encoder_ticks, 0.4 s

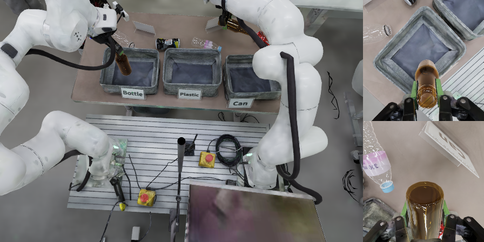R joints 19 38 3 -69 -9 97 -40, 665 -198 115, -8 -19 -98, 91 -42 0, 54. L joints -23 -46 6 -146 -2 114 24, 350 293 269, 19 -17 -97, -64 -77 1, 30. Camera -202 4 1004, 33 1 -94, 6 -100 1
2263,2478,2078,1267,1942,3156,1596,54,1790,1522,2121,384,2026,3342,2324,30

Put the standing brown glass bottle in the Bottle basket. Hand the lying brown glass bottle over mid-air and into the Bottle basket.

2263,2478,2078,1267,1942,3156,1596,14,1830,1503,2198,241,2070,3465,2406,0
